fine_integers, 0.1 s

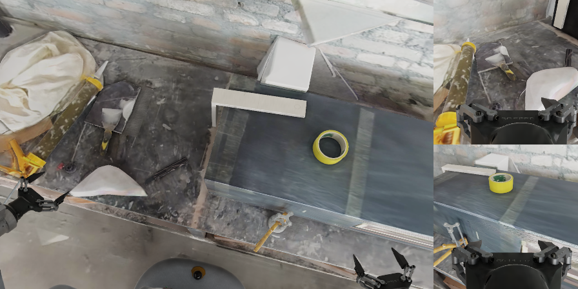R 302 -464 285, 75 32 -58, 38 -92 -1, 102. L 310 478 133, 74 -28 -61, -41 -91 -7, 102. Camera 177 -73 1327, 29 7 -95, 22 -97 0
30178,-46400,28470,-25827,-5044,-13340,10180,30982,47782,13341,26433,-6155,13254,10180

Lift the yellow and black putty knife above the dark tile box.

30178,-46400,28471,-25827,-5044,-13340,10180,33067,48946,12627,26962,-7874,12899,10180
